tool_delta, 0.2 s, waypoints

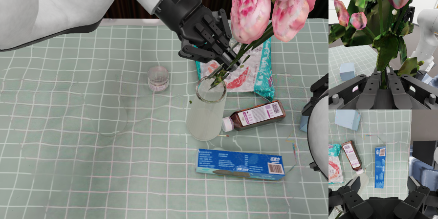R 245 470 158, -2 100 0, -5 0 -100, 85. L 118 458 303, 71 39 -59, -60 -10 -79, 6. Camera 775, 0 91 41, 100 0 0

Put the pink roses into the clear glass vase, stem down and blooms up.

L466498508501502499494
